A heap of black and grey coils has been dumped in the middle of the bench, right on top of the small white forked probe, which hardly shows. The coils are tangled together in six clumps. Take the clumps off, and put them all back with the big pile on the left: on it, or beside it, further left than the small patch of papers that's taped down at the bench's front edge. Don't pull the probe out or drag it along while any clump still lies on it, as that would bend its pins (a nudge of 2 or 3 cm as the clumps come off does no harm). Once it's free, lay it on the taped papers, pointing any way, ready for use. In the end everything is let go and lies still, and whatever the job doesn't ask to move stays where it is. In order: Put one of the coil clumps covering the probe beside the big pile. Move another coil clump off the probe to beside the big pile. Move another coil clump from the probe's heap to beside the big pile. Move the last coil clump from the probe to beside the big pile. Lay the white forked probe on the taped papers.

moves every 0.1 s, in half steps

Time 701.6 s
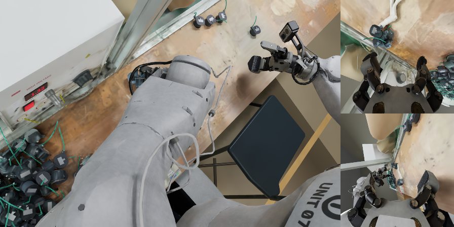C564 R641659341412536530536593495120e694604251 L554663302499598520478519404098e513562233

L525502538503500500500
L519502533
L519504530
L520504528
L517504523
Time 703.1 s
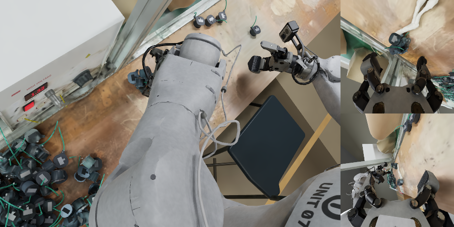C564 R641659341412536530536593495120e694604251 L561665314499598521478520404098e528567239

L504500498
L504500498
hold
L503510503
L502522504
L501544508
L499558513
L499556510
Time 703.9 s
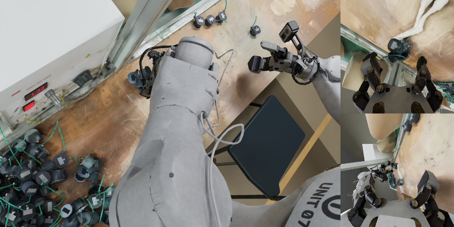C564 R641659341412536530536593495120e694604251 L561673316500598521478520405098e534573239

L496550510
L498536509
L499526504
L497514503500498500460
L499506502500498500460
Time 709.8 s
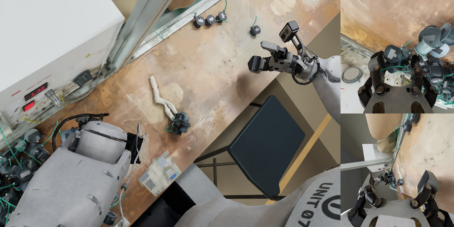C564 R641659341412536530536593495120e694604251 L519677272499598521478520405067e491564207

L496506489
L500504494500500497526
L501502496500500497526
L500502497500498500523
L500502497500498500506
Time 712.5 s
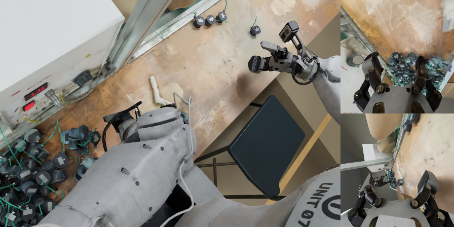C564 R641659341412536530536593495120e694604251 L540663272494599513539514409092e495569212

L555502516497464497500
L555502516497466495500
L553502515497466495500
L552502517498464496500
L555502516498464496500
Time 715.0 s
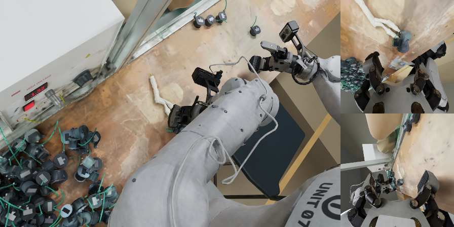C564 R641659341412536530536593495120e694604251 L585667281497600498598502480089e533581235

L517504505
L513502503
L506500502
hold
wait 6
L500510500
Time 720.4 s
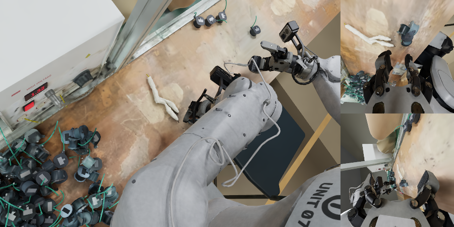C564 R641659341412536530536593495120e694604251 L592667286507600507588497453037e533582234

L524502518511532491517
L521504516509532492525
L518502516508528494517
L512502511507518495510
L512502511505516497516e502512494
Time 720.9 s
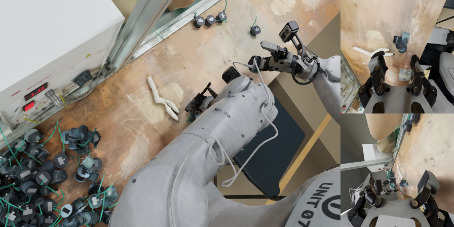C564 R641659341412536530536593495120e694604251 L597667291515598512574497433068e533582235

L512502508505518497515e504514493
L515502508504514493510
L512502508504514495500
L509502508503514497507
L510502506504514495507
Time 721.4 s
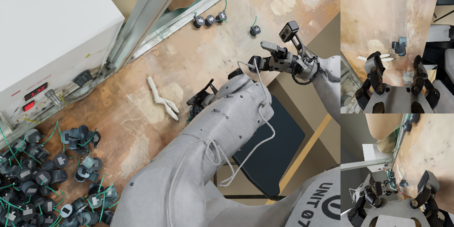C564 R641659341412536530536593495120e694604251 L600668293521597513565496424084e533584234

L506500505504508498500
Le501510496
Le501510496
L504500498
hold
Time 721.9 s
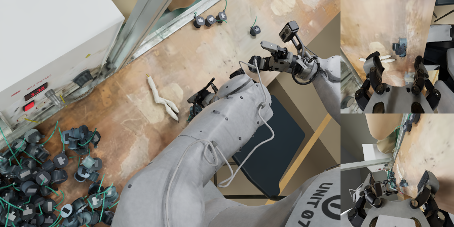C564 R641659341412536530536593495120e694604251 L600668293522597514563497422086e534585233

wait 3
L503512503
L506524502
L510544504
L513556506
L513558506e546534487
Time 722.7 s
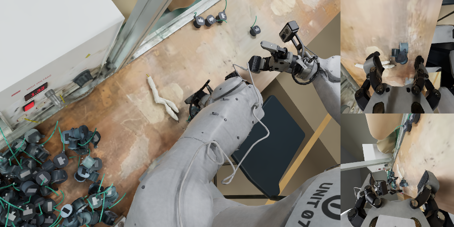C564 R641659341412536530536593495120e694604251 L602676295521597515562498422086e539588233

L512552505e546532484
L513538501
L509526502
L503512503500500500460
L503504500500500500460
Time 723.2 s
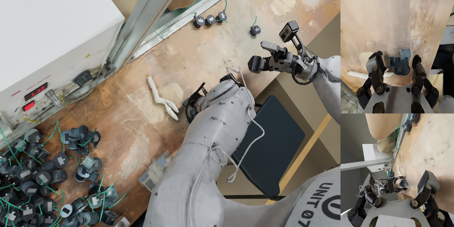C564 R641659341412536530536593495120e694604251 L603684296522597514563497422066e546592231

L503500500500500500460
L500500500500500500460
L500500500500500500460
L500500500500500500460
L500496500
L500492500
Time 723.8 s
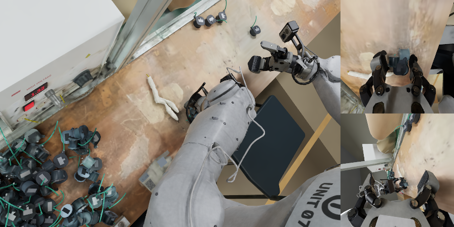C564 R641659341412536530536593495120e694604251 L604683296522597514563497422057e546592231

L502486501
L499482502e492508493
L499468502e485506492
L504458498
L503446503
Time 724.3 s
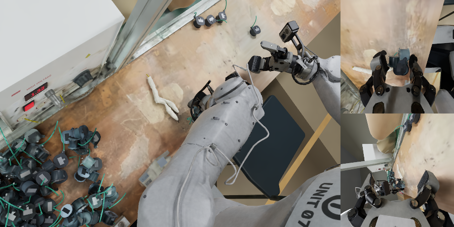C564 R641659341412536530536593495120e694604251 L604676295521597513563497422057e543592231

L499440504
L499454504
L500468506
L499486502e497506495
L497494503e500508494
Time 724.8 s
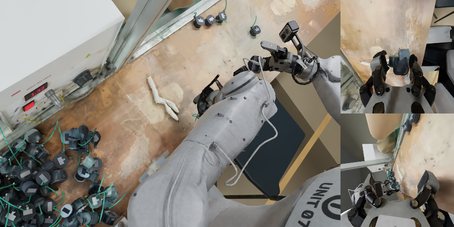C564 R641659341412536530536593495120e694604251 L604668296521597514563498422057e540590231

L501498498
hold
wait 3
L491500492
L479502484500504500490
L460502473500508500490
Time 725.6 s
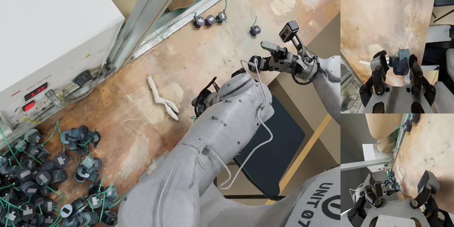C564 R641659341412536530536593495120e694604251 L601668293522597513561497421057e536591229

L447500464500512500490
L441500458500512500490
L442500457502512501490
L443500458502512501490e441506461
L443502458500512500490e445506460
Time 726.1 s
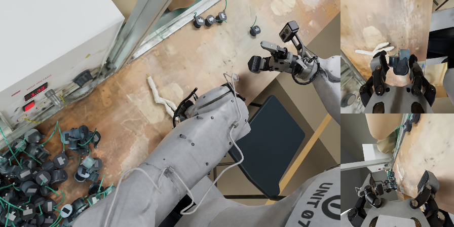C564 R641659341412536530536593495120e694604251 L587668283523597511552497415057e520592221

L445504457498510499490
L443504458500510500490
L442506460502512501490
L443510458500512500490
L442512457500512500490
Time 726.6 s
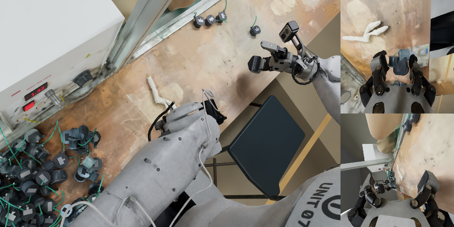C564 R641659341412536530536593495120e694604251 L573670273525596508543497410057e507590211

L441514458502512501490
L442516460500512500490e466498451
L443516458499512502490e469498451
L446516458500510500490
L448516457500510500490
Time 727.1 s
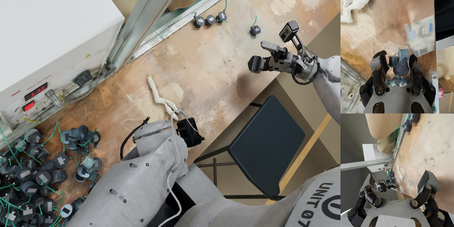C564 R641659341412536530536593495120e694604251 L559674263525597506533497406057e499588200

L445520457499508502490
L448520462500508500490
L469512478
L475514480
L477514480
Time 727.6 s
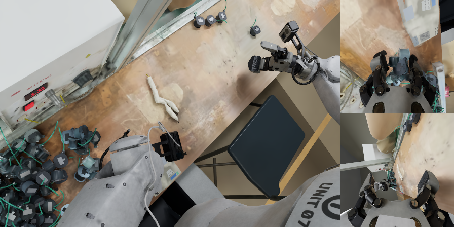C564 R641659341412536530536593495120e694604251 L550678256526596505529498404057e494586193

L473518476
L486512485
L489508488e500506484
L486508488
L486508488
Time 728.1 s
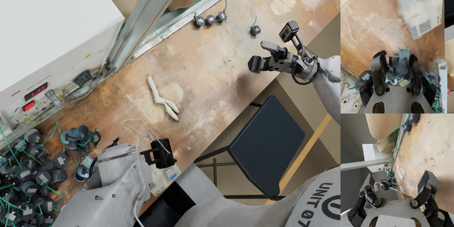C564 R641659341412536530536593495120e694604251 L546680252526597505529497404057e493586188

L491504492
L489504491
L489504491
L488506489
L492504491
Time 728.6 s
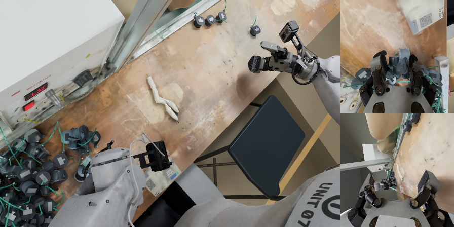C564 R641659341412536530536593495120e694604251 L543681251526596505529498404057e492585186

L495504493499500502526
L498504496499500502526
L500502497500500500523
L501502496498500499506
L500502497
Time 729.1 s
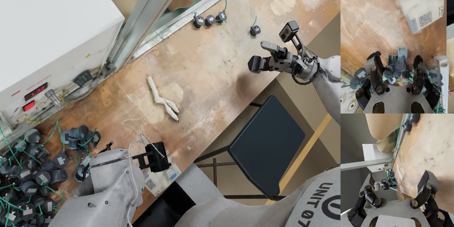C564 R641659341412536530536593495120e694604251 L543681250526597505529497404082e492585186

hold
hold
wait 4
L498486499
L494472498
L483442498
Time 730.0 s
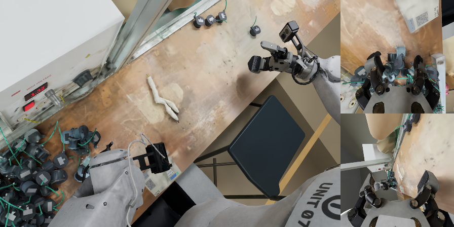C564 R641659341412536530536593495120e694604251 L542678249526596504529496404082e491584185

L476420500
L487426521503494503500
L501442535503486503500
L512468537503474500496
L514486536503466500500
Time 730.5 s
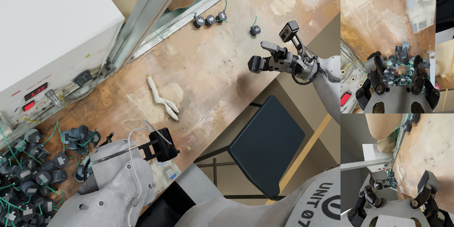C564 R641659341412536530536593495120e694604251 L541665255524597508543497410080e489579185

L522500538501462498494
L531504546501462498500
L533508550500462500495e530544526
L533508550500462500500e534546528
L533508550501460498495
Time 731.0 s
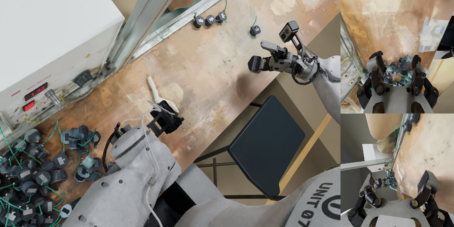C564 R641659341412536530536593495120e694604251 L547666266519597517571498430073e495587192

L533508550501462498500
L533508550501462498494
L533508550501462498500
L531508549500462500494
L531508549500460500500
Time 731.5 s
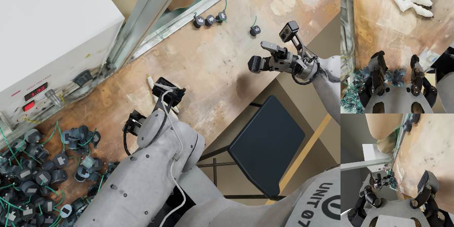C564 R641659341412536530536593495120e694604251 L555668277512597523591498459065e505595201

L530508551501460498495
L530510551501462498500
L530510551500462500495
L531508549500460500500
L531508549500460500494
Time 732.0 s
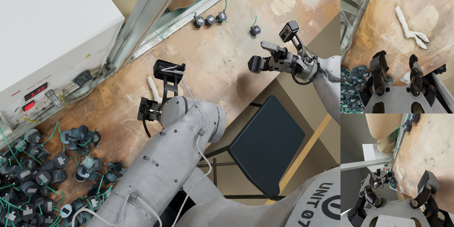C564 R641659341412536530536593495120e694604251 L563670289503596527600499494058e518600210

L528508544501466498500
L520506528501478498500
L513506522500480500500
L511504523500480500500
L514502523500482500500
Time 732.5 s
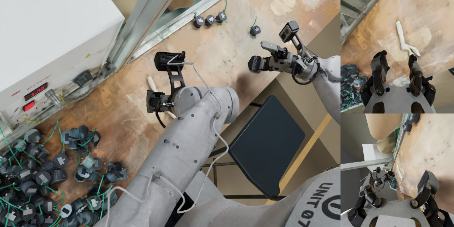C564 R641659341412536530536593495120e694604251 L568672296498596527599498514055e528601216

L510504519500484500500
L510504516500488500500
L503502508500494500500
L503500508500494500495
L504502511500490500495e524508500
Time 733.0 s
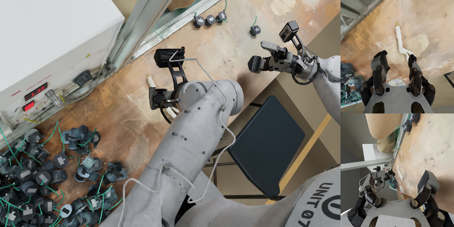C564 R641659341412536530536593495120e694604251 L569672299495596527597499522052e533601219

L508502515501488498500e530510502
L512504508498490496500
L505502504
hold
hold
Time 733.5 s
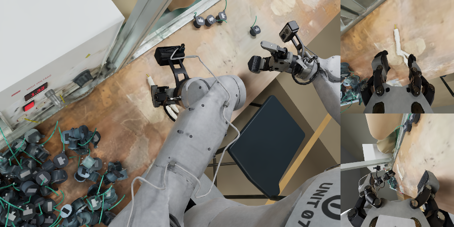C564 R641659341412536530536593495120e694604251 L571673301495596527596498527051e537602220

hold
L497508503
L498516506
L496532510
L498544514
L496542510
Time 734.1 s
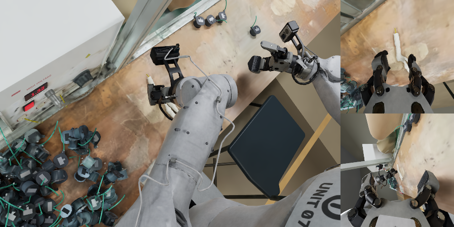C564 R641659341412536530536593495120e694604251 L570679304495596527596498527051e541602220

L496534507
L498526506
L499520504e521502500
L500510503500500500460
L503504500500498500460
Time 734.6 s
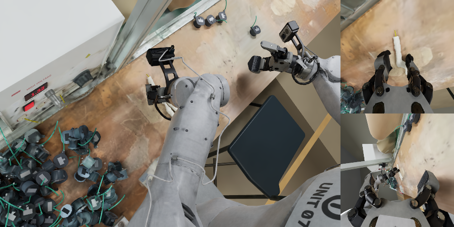C564 R641659341412536530536593495120e694604251 L569684305494596527596498528029e546603221

L500500500500500500462
L500500500500500500482
L500500500500500500486
L500500500500500500486
L500500500500500500486
L500496500
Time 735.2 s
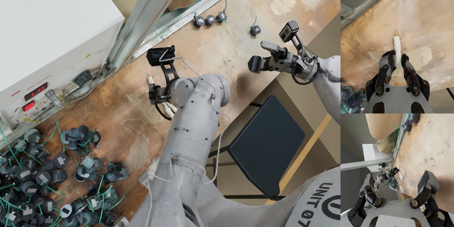C564 R641659341412536530536593495120e694604251 L570684305495596527596498528015e546603221

L500492500
L499486502
L496484502
L496472502
L497464500
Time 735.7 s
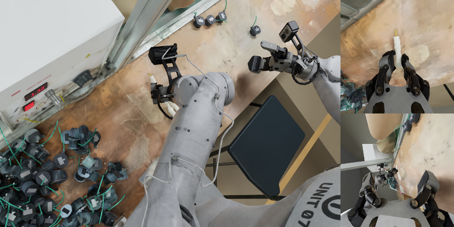C564 R641659341412536530536593495120e694604251 L570680304495596526596498528015e544602221

L497468503
L497476503
L496488502
L497496503
hold
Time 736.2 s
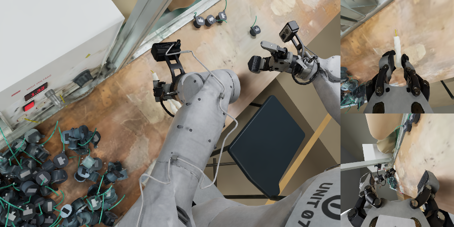C564 R641659341412536530536593495120e694604251 L570676305495596527596498528015e541602221

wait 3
L501498493502508501490
L503498484500516500490
L506502468500526500490
L506500460500534500490
L508502454500538500490
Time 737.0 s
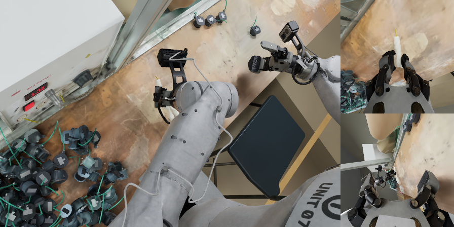C564 R641659341412536530536593495120e694604251 L571676299500596528600498507015e535604217

L510500455500538500490
L510500455500538500490
L510498455500538500490
L508500454500538500490
L508500454500538500490
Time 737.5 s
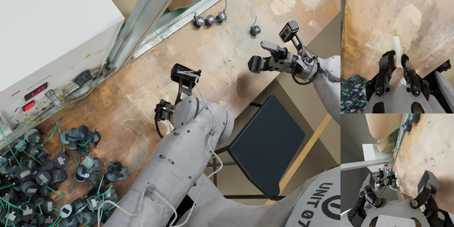C564 R641659341412536530536593495120e694604251 L573676289510596526596498473015e525604210

L508500454500538500490
L509498457500538500490
L507498456500538500490
L507500456500538500490
L508500454500538500490
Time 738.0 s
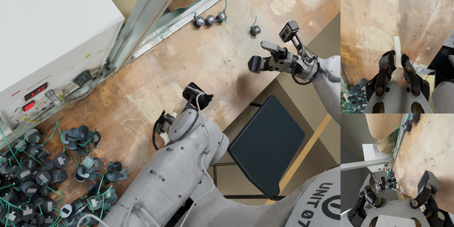C564 R641659341412536530536593495120e694604251 L575676278518596521581498442015e517602206

L508500454500536500490
L507500456500536500490
L507500456499538502490
L507498456499538502490
L510498455500538500490
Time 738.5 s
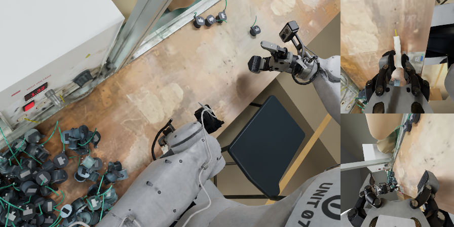C564 R641659341412536530536593495120e694604251 L578675268524596513557497418015e511599204

L507500456500538500490
L507500456502538501490
L506500457502538501490
L507500458500538500490
L505510467500528500490
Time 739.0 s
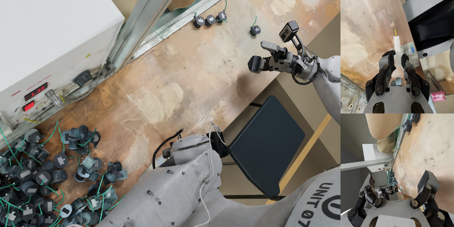C564 R641659341412536530536593495120e694604251 L581676258527596506527498404015e508596204

L504518474500518500490e501506490
L502514483499510502490e504510490
L499516492
L498518499
L501518498
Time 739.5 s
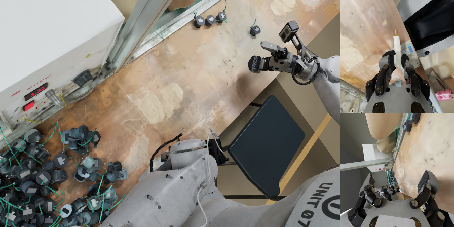C564 R641659341412536530536593495120e694604251 L580680256527596504521498402015e508598203

L503516497
L503514497
L503514497
L504516498
L503512500
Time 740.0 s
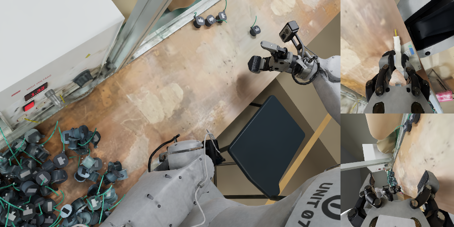C564 R641659341412536530536593495120e694604251 L581683256527596504521498402015e509598203

L503506497498500499526
L503502497498500499526
L501500498500500500521
L501500498500500500505
hold
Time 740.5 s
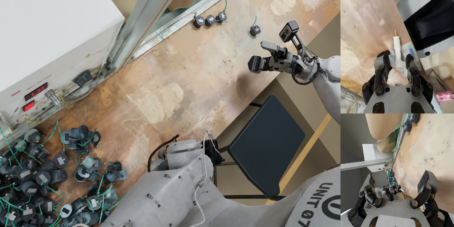C564 R641659341412536530536593495120e694604251 L581684256527596504521498402040e509598202

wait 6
L497490500
L496482499
L486458501
L479440500
L476426503
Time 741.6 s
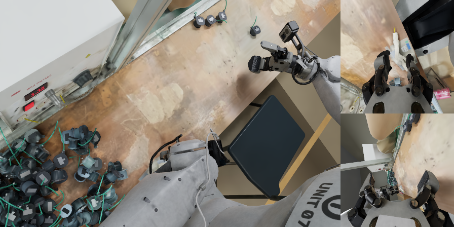C564 R641659341412536530536593495120e694604251 L579675255527596503521497402040e506596201

L476420500
L477422501
L477428501e472474489
L482450503
L489466504
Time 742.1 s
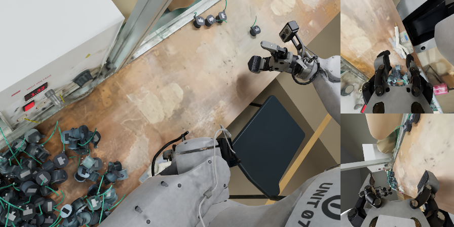C564 R641659341412536530536593495120e694604251 L574659254527596503521497402040e499590199

L493484502
L496494502
hold
hold
hold
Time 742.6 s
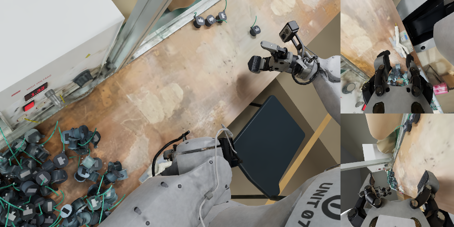C564 R641659341412536530536593495120e694604251 L574657254527596504521498402040e499589199

hold
hold
hold
hold
hold
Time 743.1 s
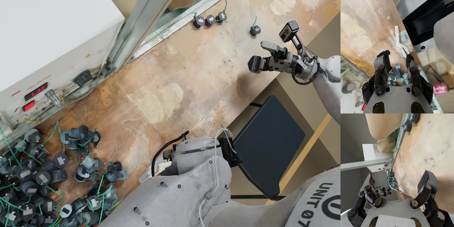C564 R641659341412536530536593495120e694604251 L574657254527596504521498402040e499589199

hold
hold
hold
hold
hold
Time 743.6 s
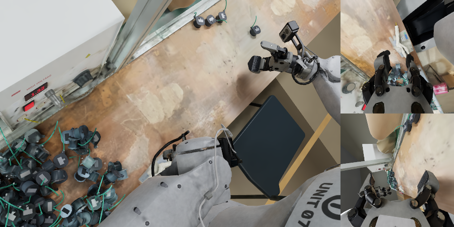C564 R641659341412536530536593495120e694604251 L574657254527596504521498402040e499589199

done
